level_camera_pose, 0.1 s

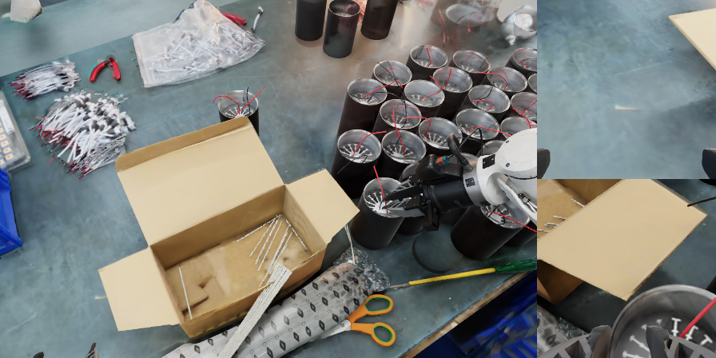R 239 640 378, -64 74 21, 31 0 95, 22. L -335 693 117, -12 61 78, 99 0 15, 82. Camera 828, 0 83 56, 100 0 0
R560660344436574521531500595022 L416673279488561578599500515082

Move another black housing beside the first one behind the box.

R560660341438576517527500596023
